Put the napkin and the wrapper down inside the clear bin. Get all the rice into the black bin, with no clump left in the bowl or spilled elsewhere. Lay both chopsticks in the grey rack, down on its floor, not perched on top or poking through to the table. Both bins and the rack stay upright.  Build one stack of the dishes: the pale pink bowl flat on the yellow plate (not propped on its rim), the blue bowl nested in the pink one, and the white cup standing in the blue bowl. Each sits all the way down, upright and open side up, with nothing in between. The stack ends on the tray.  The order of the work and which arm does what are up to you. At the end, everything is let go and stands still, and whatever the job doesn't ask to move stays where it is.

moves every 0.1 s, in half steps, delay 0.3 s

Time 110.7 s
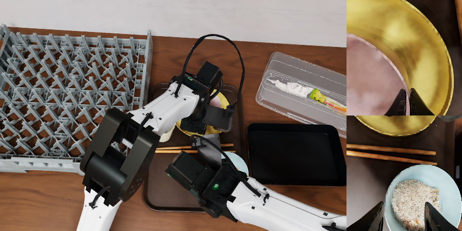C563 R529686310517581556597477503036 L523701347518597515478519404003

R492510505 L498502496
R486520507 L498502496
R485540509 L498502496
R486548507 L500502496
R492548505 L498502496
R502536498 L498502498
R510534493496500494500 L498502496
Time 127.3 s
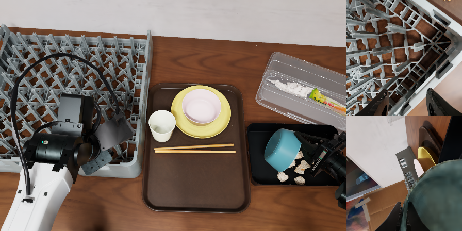C563 R582678329440524576490592463005 L460670318505591540554531422034

R476452536525494430496
R476452536525492432496
R477454538528486434496
R474456536528484436496
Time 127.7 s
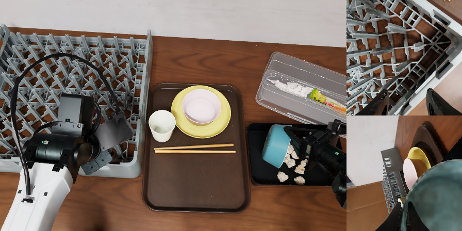C563 R576674330444537574516593466005 L460670318505591540554531422034

R472458536528480438496
R470460534528476442496
R472460534530472444496
R470464534531470448496
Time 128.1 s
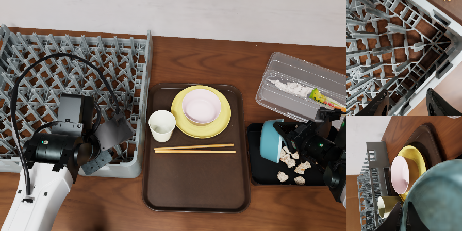C563 R570672333449549571544586473005 L460670318505591540554531422034

R468472534529468450496
R466480532525466452496
R464484533523464452496
R462482533525464452496
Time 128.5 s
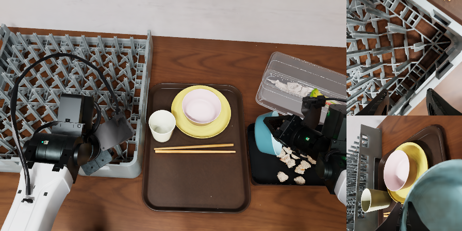C563 R562670335451555567569572491005 L460670318505591540554531422034

R460480535527464454496
R458480535527464454496
R454482535525464454496
R452482535525464454496
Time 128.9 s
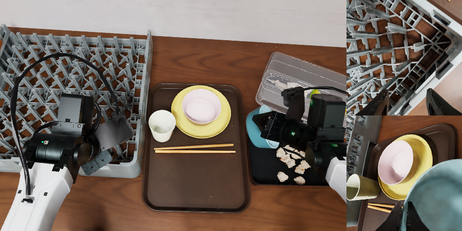C563 R556671337450562561582557509005 L460670318505591540554531422034

R450484537525464454496
R448484538525464454496
R445486540525464456496
R443486540525464456496
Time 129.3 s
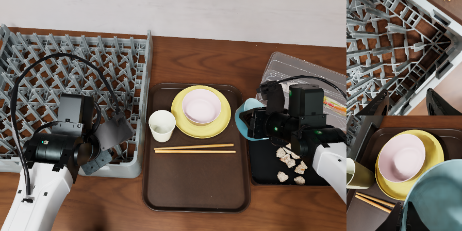C563 R548672340451568555587539529005 L460670318505591540554531422034

R437488542525464456496
R433490543523464456496
R427492545523464456496
R425492547525464458496
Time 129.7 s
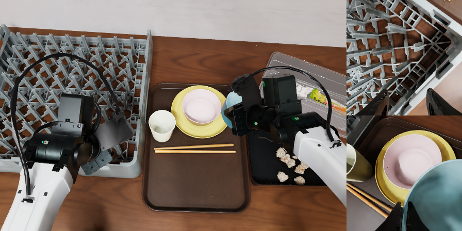C563 R538674343454574549585519549005 L460670318505591540554531422034

R425498547525466458496
R425504545523466458496
R450500535520476469496
R470520530519484479496
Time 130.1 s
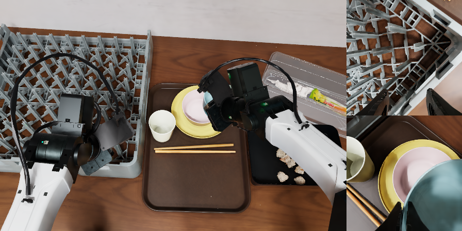C563 R525676347460580545575500567005 L460670318505591540554531422034

R486532525515492485496
R485544521511494487496
R486552507505494488496
R490552501503494490496
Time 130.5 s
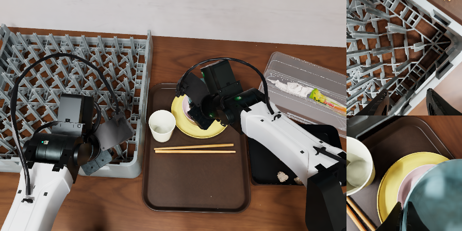C563 R517680351464582545564486575005 L460670318505591540554531422034

R496546498503496492496
R498540498504498494496
R498534498502498494496
R496532498502498494496
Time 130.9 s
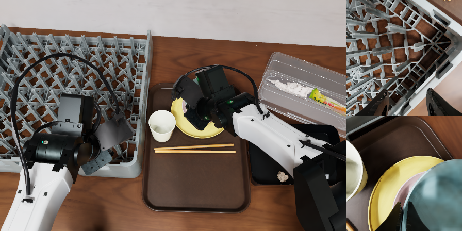C563 R515686353465581547562482576005 L460670318505591540554531422034

R496526498
R496526498
R496526498
R496528498
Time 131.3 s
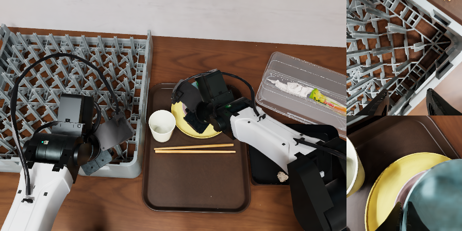C563 R515690353465581547562482577005 L460670318505591540554531422034

R498524496
R498518496
R496512498
R496508500
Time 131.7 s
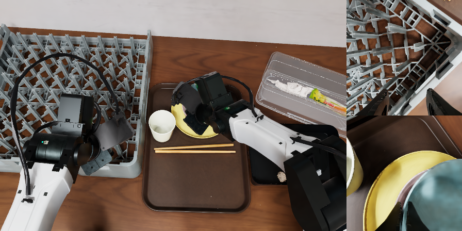C563 R515693353465581547562482577005 L460670318505591540554531422034

R496510500
R496508500
R496510500
R496508500
R496508500
R496508500
R496508500
R496508500
R496508498
R498506498
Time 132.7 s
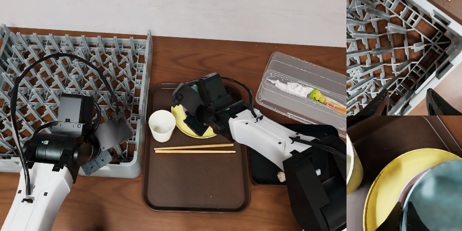C563 R515694353466581547562482577005 L460670318505591540554531422034

hold
hold
hold
R500502500500500500524
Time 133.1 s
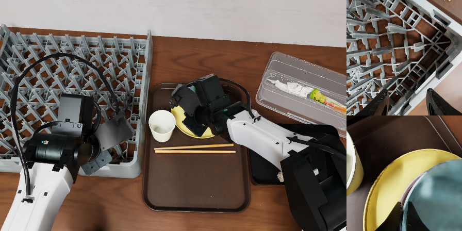C563 R515694353467581547561480577005 L460670318505591540554531422034

R498502500500500500524
R498502500498500500516
hold
hold
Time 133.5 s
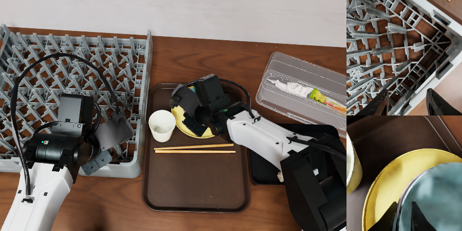C563 R515694353467581548561480577020 L460670318505591540554531422034

hold
R498486500
R498472500
R495430508
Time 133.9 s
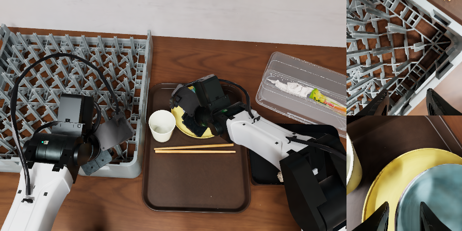C563 R515695353467581548561480577028 L460670318505591540554531422034

R489388517506500504500
R473352522509494509514
R461336519507488512514
R465360518511490513529
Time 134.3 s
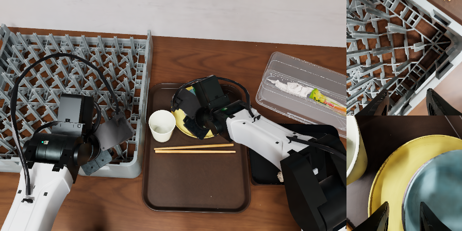C563 R516695350470586541560483578028 L460670318505591540554531422034

R451384509505480518523
R445412488491472515511
R429426483485466515523
R421450483485466515523
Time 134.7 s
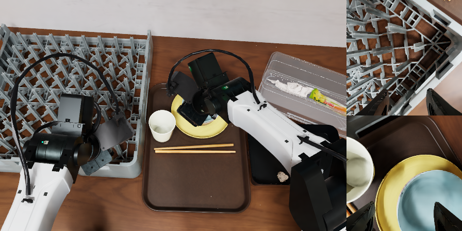C563 R513681352469587538557485581059 L460670318505591540554531422034

R437476484487472513510
R449492487493482513506
R461496493499488512505
R465496492501492510500
